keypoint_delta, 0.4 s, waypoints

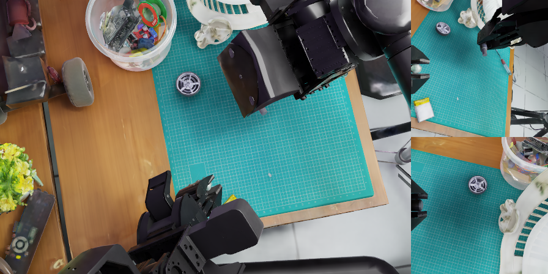R 71 907 278, -28 96 -2, 87 26 41, 14. L 2 891 134, 33 71 62, 55 39 -74, 12. Camera 1010, 0 97 23, 100 0 0

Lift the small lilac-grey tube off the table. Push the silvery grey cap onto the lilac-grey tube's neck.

R497478482495495495473492473 L508509503499469533514473514
